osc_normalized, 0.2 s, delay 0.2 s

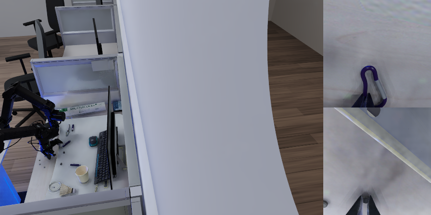R 340 -6 13, -3 -2 -100, 66 -75 -1, 7. L 358 219 12, -1 1 -100, -14 99 1, 3. Camera 874 -1278 1305, 13 79 -60, 99 -16 0

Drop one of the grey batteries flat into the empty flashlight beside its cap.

[-0.008, -0.026, 0.101, -0.008, -0.004, -0.036, 1.00, 0.015, -0.005, 0.124, -0.007, 0.001, 0.087, 1.00]
